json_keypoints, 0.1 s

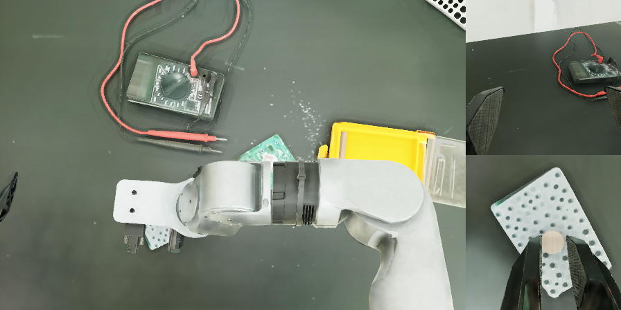R 194 76 15, 3 35 -94, 100 -8 0, 18. L 237 276 152, 89 -38 -26, -38 -92 5, 82. Camera 148 -11 714, 17 2 -98, 0 -100 -2
{"right": {"points": [191.3, 34.7, 127.1, 175.5, 77.9, 14.6, 213.3, 74.9, 14.5]}, "left": {"points": [130.3, 321.7, 183.7, 217.5, 229.0, 155.2, 256.2, 323.4, 149.6]}}

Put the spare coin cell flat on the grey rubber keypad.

{"right": {"points": [191.7, 33.9, 126.0, 182.0, 76.3, 13.4, 207.6, 74.2, 13.3]}, "left": {"points": [130.2, 321.7, 183.7, 217.4, 229.0, 155.2, 256.1, 323.5, 149.6]}}
